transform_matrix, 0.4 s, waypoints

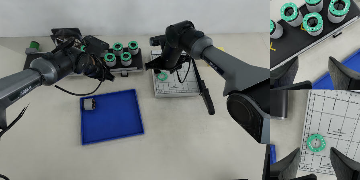R 447 -117 44, 9 3 -100, 19 -98 -1, 53. L 445 133 69, 44 -9 -90, -48 -86 -14, 54. Camera 89 9 589, 46 -2 -89, -4 -100 0
right matrix: 0.978 0.186 0.095 0.447 0.184 -0.983 0.029 -0.117 0.099 -0.011 -0.995 0.044; gripper: 0.053
left matrix: 0.760 -0.482 0.435 0.445 -0.494 -0.864 -0.094 0.133 0.422 -0.144 -0.895 0.069; gripper: 0.054

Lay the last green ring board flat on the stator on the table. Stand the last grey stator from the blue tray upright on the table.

right matrix: 0.977 0.191 0.096 0.447 0.189 -0.982 0.030 -0.117 0.100 -0.011 -0.995 0.044
left matrix: 0.618 -0.728 0.296 0.412 -0.760 -0.650 -0.012 0.144 0.201 -0.218 -0.955 0.062; gripper: 0.055
